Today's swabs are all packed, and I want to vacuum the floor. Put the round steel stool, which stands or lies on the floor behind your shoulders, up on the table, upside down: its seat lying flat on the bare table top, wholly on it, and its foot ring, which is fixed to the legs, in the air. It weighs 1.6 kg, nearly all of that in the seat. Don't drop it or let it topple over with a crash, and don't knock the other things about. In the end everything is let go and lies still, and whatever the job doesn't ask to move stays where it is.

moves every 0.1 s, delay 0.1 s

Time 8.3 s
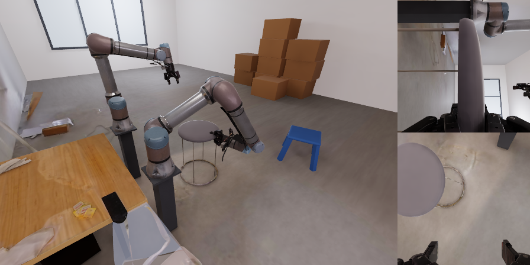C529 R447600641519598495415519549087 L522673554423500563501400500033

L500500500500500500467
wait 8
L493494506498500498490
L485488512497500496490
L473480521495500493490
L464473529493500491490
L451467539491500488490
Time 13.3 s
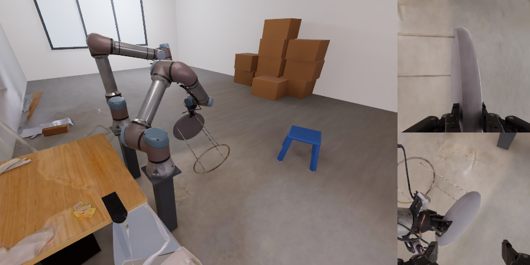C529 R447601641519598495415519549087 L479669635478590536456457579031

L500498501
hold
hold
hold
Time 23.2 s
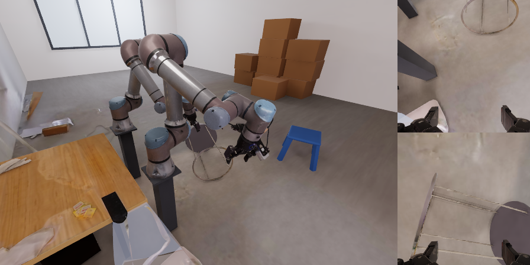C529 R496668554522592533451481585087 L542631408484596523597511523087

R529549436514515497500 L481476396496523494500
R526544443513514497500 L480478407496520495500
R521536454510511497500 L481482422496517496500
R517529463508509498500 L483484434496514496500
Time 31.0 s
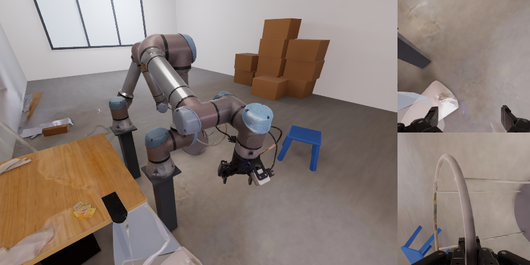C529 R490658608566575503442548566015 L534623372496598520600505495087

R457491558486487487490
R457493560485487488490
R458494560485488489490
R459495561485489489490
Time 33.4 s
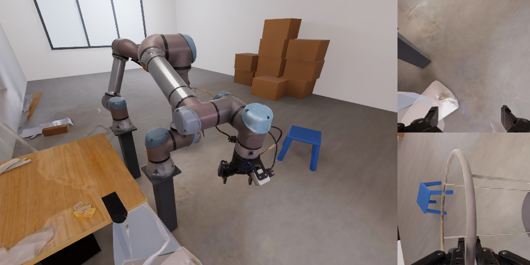C529 R481615670573568494432573505016 L534623372496598520600505495087

R495455483
R496471489
R498484493
R499491496
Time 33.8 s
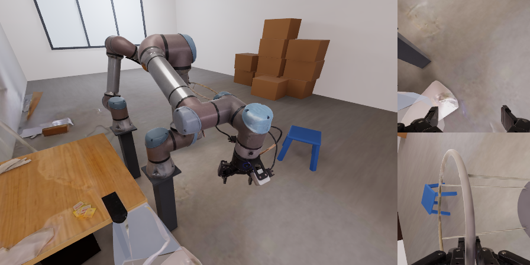C529 R480605667573568494432573505015 L534623372496598520600505495087

R499494498
R500495499
R500496499
R500497500
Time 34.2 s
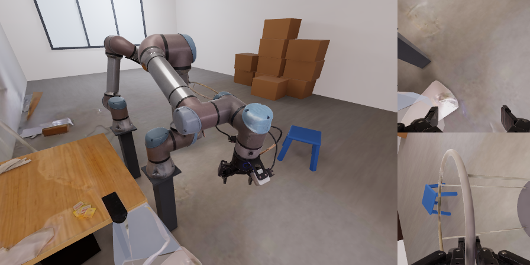C529 R480604666573568494433574505015 L534623372496598520600505495087

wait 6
R500497501
R500492501
R500483502
R500474503
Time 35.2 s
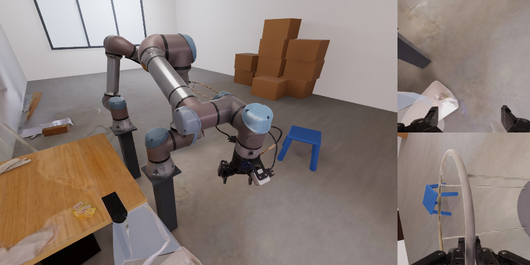C529 R480603666573568494433574505015 L534623372496598520600505495087

R500462501501499499490
R499455499502500499490
R497448492
R494444485503500499490
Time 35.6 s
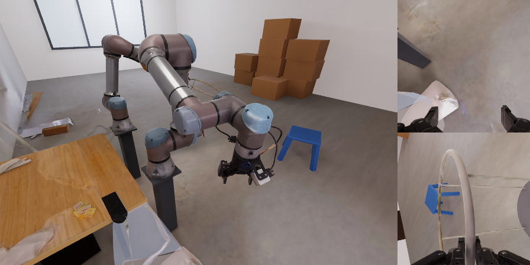C529 R480594666574567495433574506015 L534623372496598520600505495087

R490441471503501499490
R487438460503501499490
R482437446502502498490
R477438434502503499490
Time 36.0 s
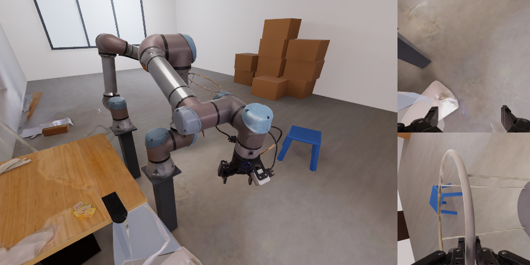C529 R478579659575566496434575508015 L534623372496598520600505495087

R472441423501505499490
R469442416502507499490
R466446410501509499490
R465449407501511499490
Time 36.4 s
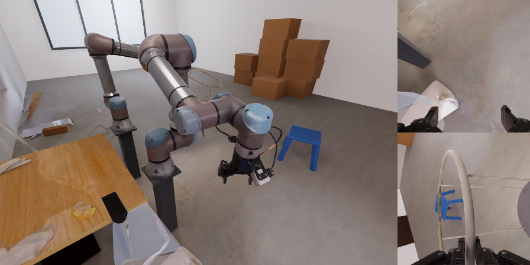C529 R471565641575566493435575512015 L534623372496598520600505495087

R463452404501514500490
R462455403501517500490
R460458401501520500490
R459460400500523500490
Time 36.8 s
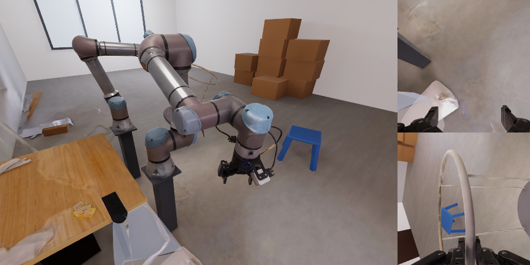C529 R462553618574565485438576520015 L534623372496598520600505495087

R457462400500526500490
R456463400500528500490
R455464400500531500490
R455463399500534500490
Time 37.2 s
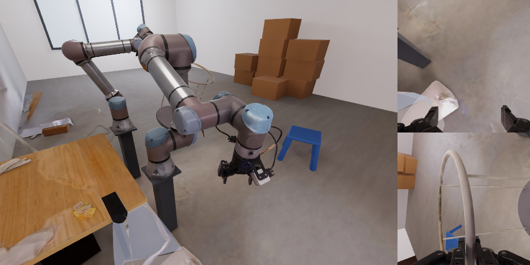C529 R452544594569565469443576533015 L534623372496598520600505495087

R453465399500536500490
R452466399500538500490
R451468400500540500490
R450469401500541500490
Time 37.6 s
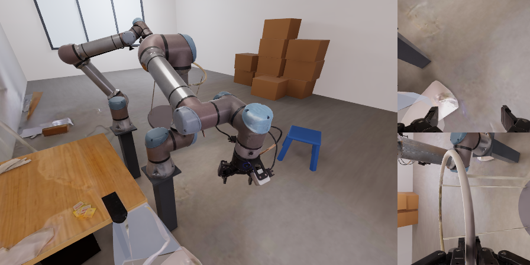C529 R441535569557565450456575549015 L534623372496598520600505495087

R449470402500542500490
R448471403500542500490
R447472404500543500490
R446473405500543500490
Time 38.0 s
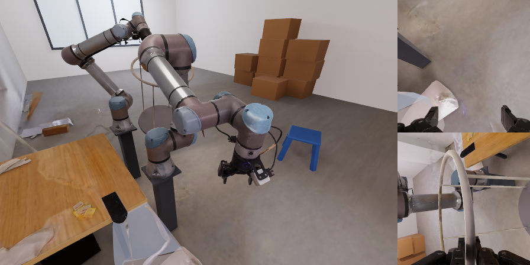C529 R429528546536565433475575561015 L534623372496598520600505495087

R445474406500543500490
R444475406500543500490
R443476405500542500490
R442477405500542500490
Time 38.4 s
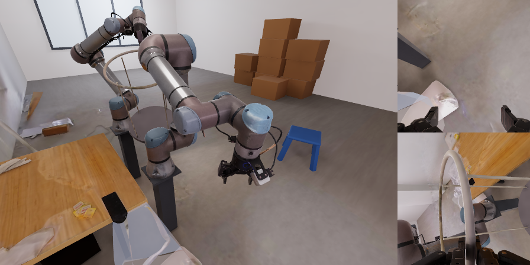C529 R416522523511565425499576566015 L534623372496598520600505495087

R442479404500540501490
R441480405500539501490
R440482405500537501490
R439482404500535500490
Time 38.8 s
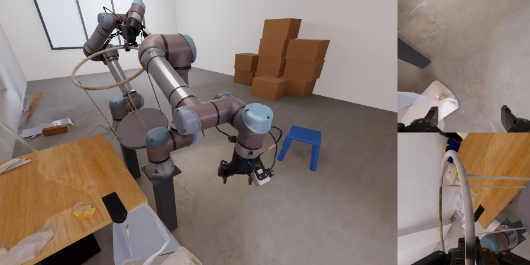C529 R403517500485565426520576562015 L534623372496598520600505495087

R438484405500533500490
R437485405500530500490
R435487405500527500490
R434489406500525500490
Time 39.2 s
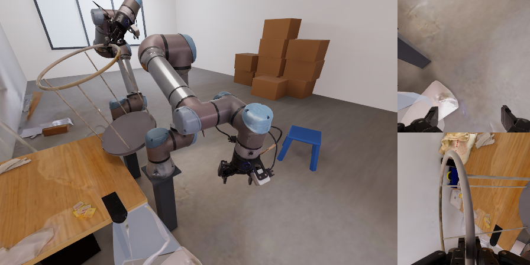C529 R388513478465565432536576555015 L534623372496598520600505495087

R432491406500521500490
R431492407500518500490
R429494409499515500490
R428496410499512501490
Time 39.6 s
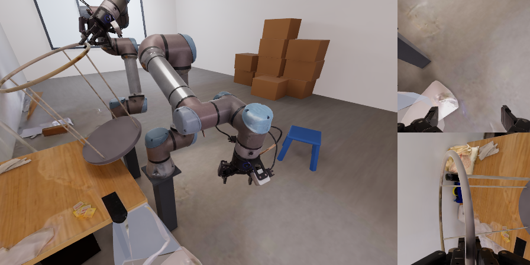C529 R372511455454565439544576548015 L534623372496598520600505495087

R425499412499508501490
R423501414499506501490
R420505417499502501490
R417507420
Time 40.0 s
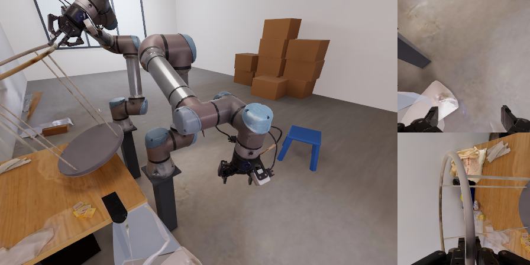C529 R354511435450564442547577544015 L534623372496598520600505495087

R414511426499498501490
R413514432499496501490
R414517442499496501490
R417519451499495501490
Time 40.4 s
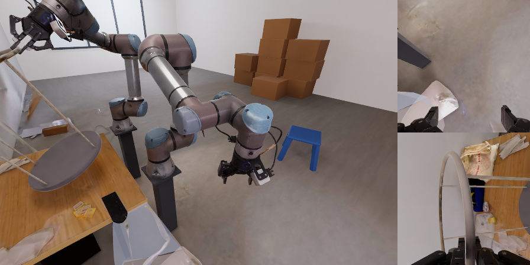C529 R334514417450564441546577544015 L534623372496598520600505495087

R424521464499495501490
R430523474499496501490
R441525485500497500490
R450525493
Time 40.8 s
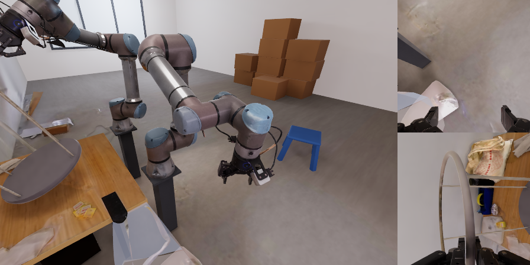C529 R316518409452563439544578545015 L534623372496598520600505495087

R461522499500498500490
R471519502
R481513502
R489507502
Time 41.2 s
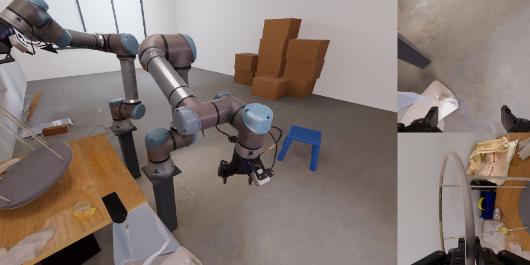C529 R307524409453563438543578546015 L534623372496598520600505495087

R494503502
R497501501
hold
hold
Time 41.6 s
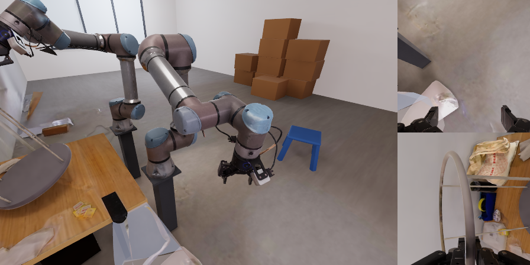C529 R305524409453563438543578546015 L534623372496598520600505495087

hold
hold
hold
hold
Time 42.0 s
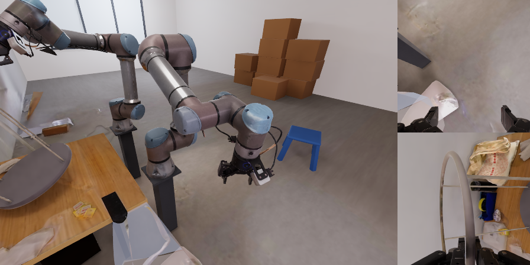C529 R305524409453563438543578546015 L534623372496598520600505495087

hold
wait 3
R498504503
R496507505
R498510511498501501490
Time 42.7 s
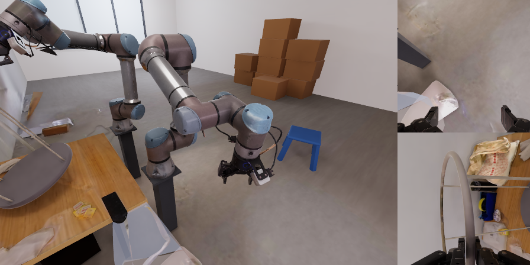C529 R305525410453563438543578546015 L534623372496598520600505495087

R501512516
R510512522
R518512528498501501490
R526512533
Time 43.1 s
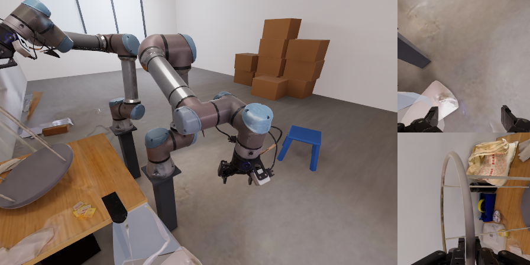C529 R306527414452561437542579544015 L534623372496598520600505495087

R533512537
R536513539497501502490
R537514540495501504490
R538516540494500505490
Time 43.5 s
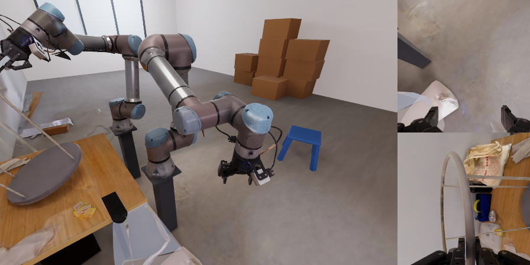C529 R314530422451559437542580543015 L534623372496598520600505495087

R537517540493500506490
R537518540493500507490
R537519540492500507490
R537520539492500507490
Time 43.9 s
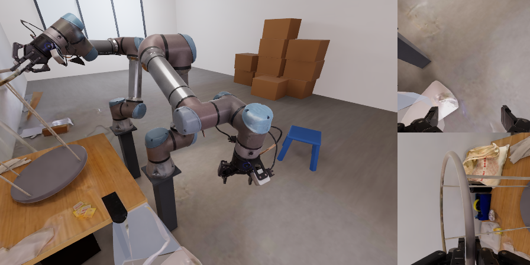C529 R323533432447553433537585538015 L534623372496598520600505495087

R537521539492500507490
R537522539492500508490
R537522539492500508490
R536523539492500508490
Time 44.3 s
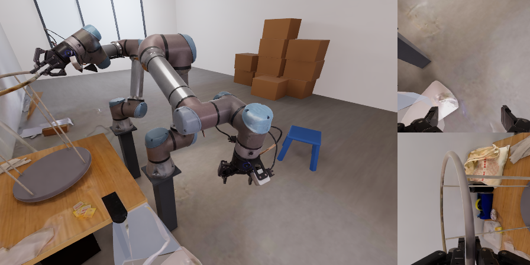C529 R332538441444545430532589532015 L534623372496598520600505495087

R535523538492500507490
R532523535493500507490
R529522532494500506490
R524520526495500505490
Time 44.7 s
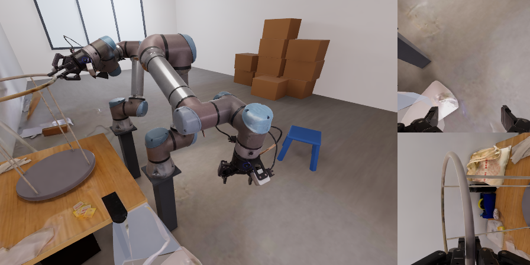C529 R341542450442536427526593525015 L534623372496598520600505495087

R520517522496500504490
R517515518497500504490
R515514516497500503490
R510511511498500503490
